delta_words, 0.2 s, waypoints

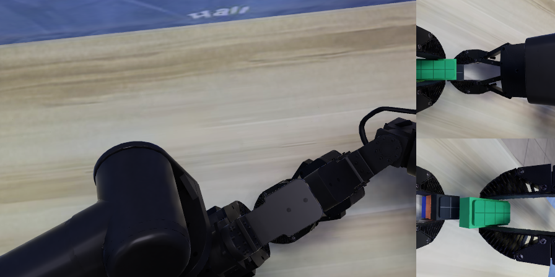R 91 934 45, -64 66 -40, -53 0 85, 31. L 57 846 32, 28 95 17, 50 1 -87, 31. Camera 972, 0 98 19, 100 0 0

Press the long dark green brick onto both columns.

R left 1 up 1 away 2 tipaway 0 close 31 L right 4 down 12 near 6 tipaway 0 close 30
